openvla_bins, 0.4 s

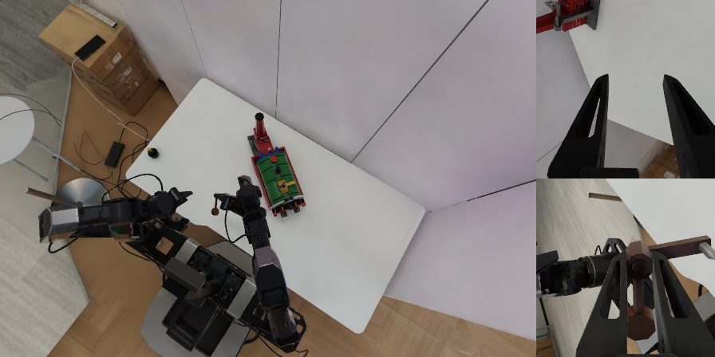R -169 64 1112, -74 -29 61, 60 13 79, 18. L -280 64 1075, 51 -21 83, -59 62 52, 38. Camera 1323, 0 -26 -97

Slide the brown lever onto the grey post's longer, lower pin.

128 128 128 128 128 128 0 153 160 124 176 121 217 102
